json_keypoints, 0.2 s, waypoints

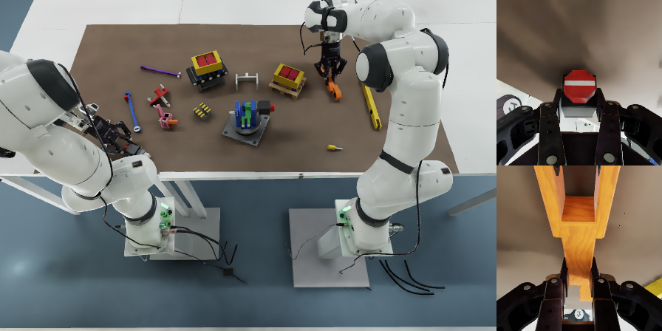R 548 -320 26, -53 -11 -84, 19 -98 0, 23. L 219 479 26, -26 -67 -70, 93 -37 0, 39. Camera -294 6 982, 42 2 -91, 1 -100 -2
{"right": {"points": [611.0, -307.3, 126.9, 543.7, -298.8, 25.6, 551.9, -340.9, 25.7]}, "left": {"points": [250.5, 559.3, 110.0, 246.7, 468.4, 26.4, 191.9, 490.1, 26.1]}}

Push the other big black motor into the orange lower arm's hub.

{"right": {"points": [610.9, -307.3, 130.3, 545.9, -310.1, 29.0, 549.7, -329.7, 29.1]}, "left": {"points": [249.5, 560.2, 113.1, 227.6, 476.5, 29.4, 209.0, 483.8, 29.3]}}
